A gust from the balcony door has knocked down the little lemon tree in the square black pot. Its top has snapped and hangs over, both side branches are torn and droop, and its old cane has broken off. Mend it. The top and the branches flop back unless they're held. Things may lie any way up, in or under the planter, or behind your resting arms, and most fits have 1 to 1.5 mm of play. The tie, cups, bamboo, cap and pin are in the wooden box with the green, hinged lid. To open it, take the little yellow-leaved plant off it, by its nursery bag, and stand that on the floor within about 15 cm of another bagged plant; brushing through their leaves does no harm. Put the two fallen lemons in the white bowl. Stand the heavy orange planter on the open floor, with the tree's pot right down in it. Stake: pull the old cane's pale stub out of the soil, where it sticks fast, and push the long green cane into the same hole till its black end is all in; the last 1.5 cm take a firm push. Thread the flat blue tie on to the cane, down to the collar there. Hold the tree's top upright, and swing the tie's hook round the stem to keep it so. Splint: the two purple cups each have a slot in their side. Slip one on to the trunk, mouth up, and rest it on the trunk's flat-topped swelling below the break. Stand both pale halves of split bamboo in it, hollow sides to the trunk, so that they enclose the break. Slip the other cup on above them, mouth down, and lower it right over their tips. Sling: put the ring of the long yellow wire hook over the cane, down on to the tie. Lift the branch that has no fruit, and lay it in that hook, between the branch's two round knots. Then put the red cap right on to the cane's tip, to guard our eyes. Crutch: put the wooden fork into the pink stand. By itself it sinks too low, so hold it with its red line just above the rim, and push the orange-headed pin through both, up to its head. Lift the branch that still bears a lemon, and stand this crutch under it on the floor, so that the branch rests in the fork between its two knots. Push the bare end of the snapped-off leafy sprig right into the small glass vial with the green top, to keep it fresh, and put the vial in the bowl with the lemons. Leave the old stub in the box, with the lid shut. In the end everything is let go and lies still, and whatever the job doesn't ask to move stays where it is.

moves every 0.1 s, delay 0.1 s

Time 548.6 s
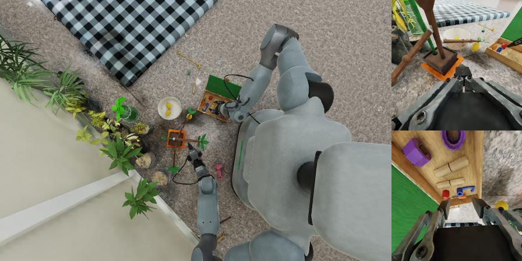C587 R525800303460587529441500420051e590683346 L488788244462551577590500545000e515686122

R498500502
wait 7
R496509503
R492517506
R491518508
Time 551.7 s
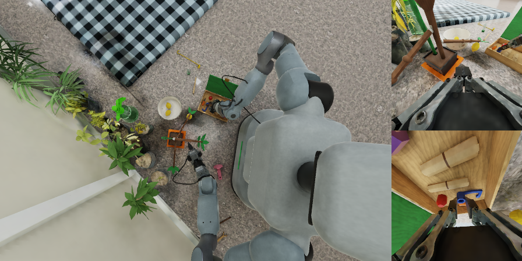C587 R519812307460587530441500419020e589689342 L488788244462551577590500545000e515686122

R500500500500500500494
R500500500500500500494
R500500500500500500494
R500500500500500500504
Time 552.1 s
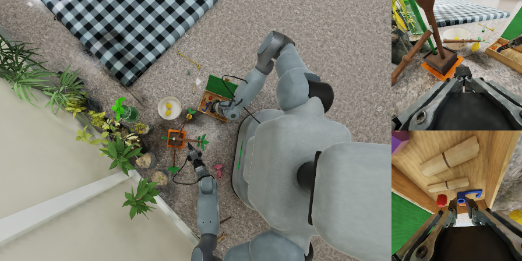C587 R519812307460587530441500419020e589688342 L488788244462551577590500545000e515685120

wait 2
R499482499 L502487482503498502500
R499464499500499500500 L504474465505497503500
R492460493499492500500 L508471458505496503500
R487464488499487501500 L509465466506496503500
R484468486499483501500 L508459479508496504500
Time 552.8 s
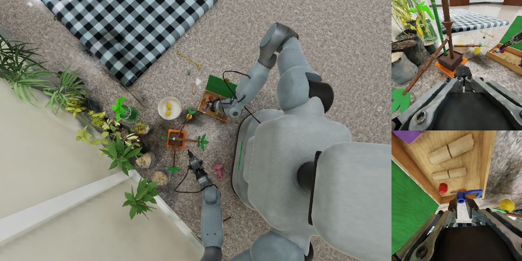C587 R518800307458587527447501415020e589681347 L488777231456543579587501549000e520679111

R485471483499481500500 L504454487508495505500
R483471485500481500500 L504451498509495505500
R483472484500480500500 L501447504510495506500
R483472484500480501500 L501446508510495506500
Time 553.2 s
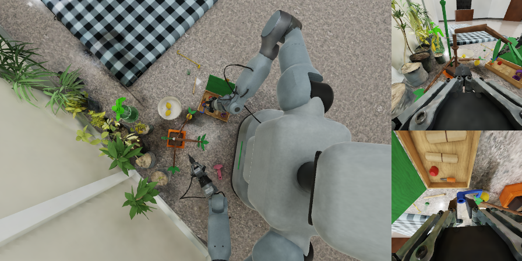C587 R511789301453587515472501404020e587672353 L489758227447529580584502555000e525672103

R484472485500480501500 L501447508510494506500
R484472485500480500500 L500449514510494505500
R483472486500480500500 L499452520509495505500
R482471486499481501500 L497457531508496505500
